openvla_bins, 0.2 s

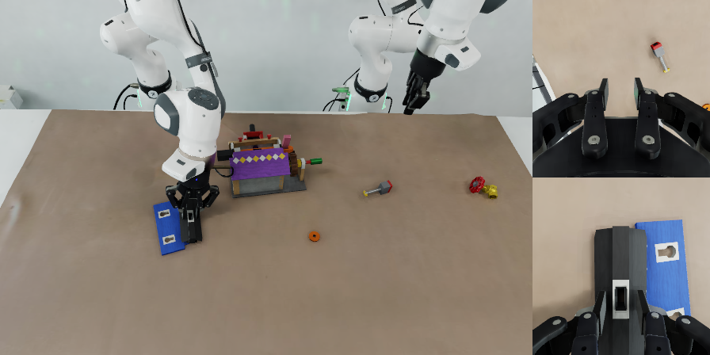R -207 99 943, -20 80 56, -94 0 -33, 34. L 372 -187 906, -3 60 80, -16 79 -59, 33. Camera 853, 3 -60 -80

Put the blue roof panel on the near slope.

128 128 128 128 128 128 87 128 128 128 128 128 128 97
